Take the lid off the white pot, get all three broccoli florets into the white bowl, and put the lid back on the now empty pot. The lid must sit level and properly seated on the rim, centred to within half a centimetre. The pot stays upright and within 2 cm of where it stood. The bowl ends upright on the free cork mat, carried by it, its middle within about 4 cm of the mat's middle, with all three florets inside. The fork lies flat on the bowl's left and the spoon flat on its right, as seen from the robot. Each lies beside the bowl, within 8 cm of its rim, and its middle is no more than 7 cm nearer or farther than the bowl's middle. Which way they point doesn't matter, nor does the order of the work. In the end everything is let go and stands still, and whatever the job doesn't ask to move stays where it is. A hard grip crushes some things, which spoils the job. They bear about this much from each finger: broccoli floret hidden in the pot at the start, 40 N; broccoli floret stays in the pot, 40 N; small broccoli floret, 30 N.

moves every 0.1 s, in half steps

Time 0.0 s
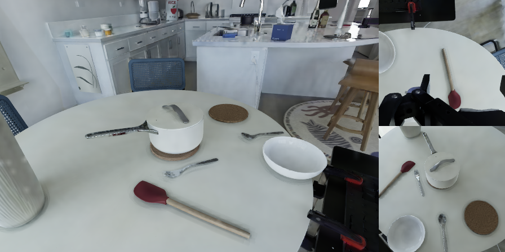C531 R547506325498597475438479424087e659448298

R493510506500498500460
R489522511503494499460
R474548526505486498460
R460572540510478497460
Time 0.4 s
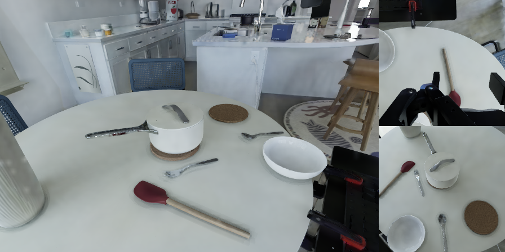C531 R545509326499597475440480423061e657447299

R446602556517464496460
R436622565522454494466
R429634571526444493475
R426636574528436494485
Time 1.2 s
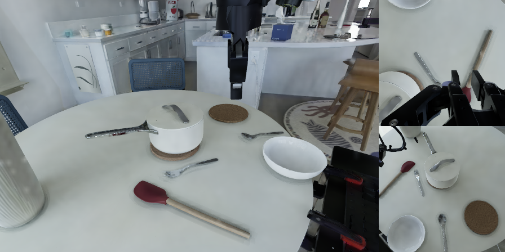C531 R525546347507600505490505401022e630442311

R429628571531428508500
R427628570529428509500
R428628568526434510500
R430626569522440511500
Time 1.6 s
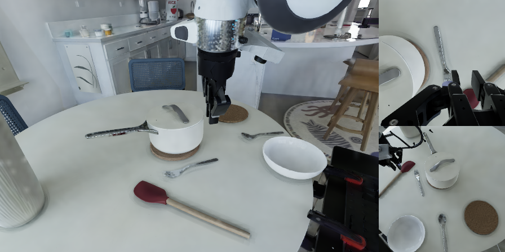C531 R516562355499598519520519404022e619442316

R437612566517450511500
R446598560513460510500
R457572548508472507500
R464548535507480505500
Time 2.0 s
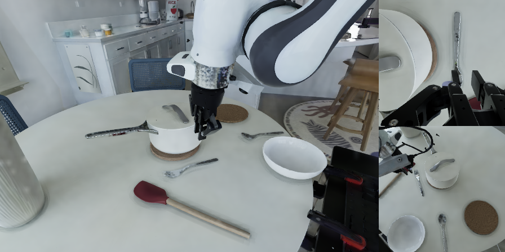C531 R509579363490596525538527412022e606446324

R471522525505488504500
R477504519503492503500
R483496515503496503500
R487492512
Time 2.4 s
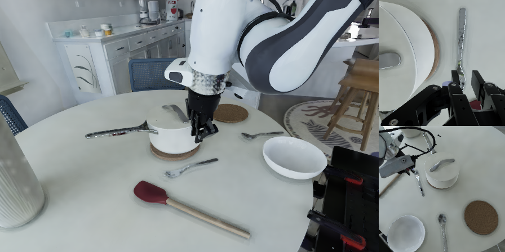C531 R506582364489596525541528413022e602448326

R489494513
R491494512
R494496510
R495498507
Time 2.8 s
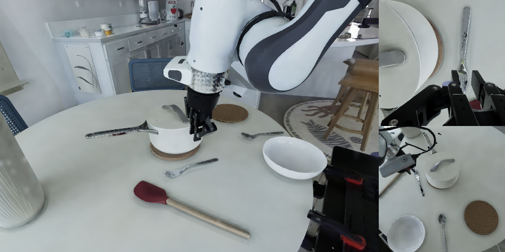C531 R505581366487596526542529414022e602448326

R499500504
hold
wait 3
R497516503
R494532504
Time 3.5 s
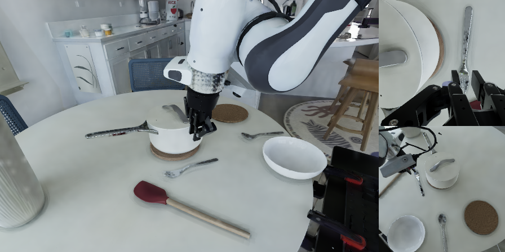C531 R505582366487596527542530414022e602448327

R487570510
R481604514
R477630515
R475644514
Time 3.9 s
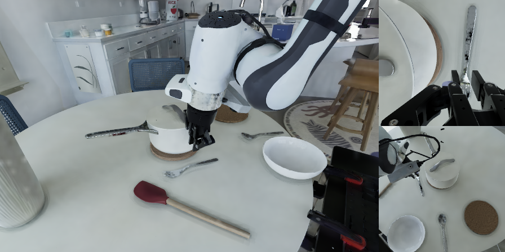C531 R504595369487595527544530415022e593454332

R476626508
R477604504
R480572503
R482548502
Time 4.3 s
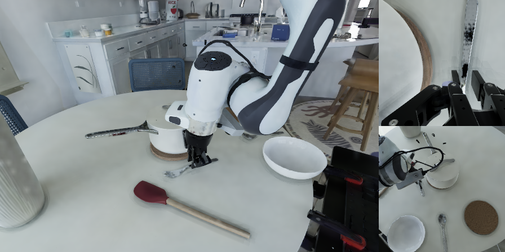C531 R503611369487596525544528415022e582463336

R487524501
R489508500
R492500499
R495500496
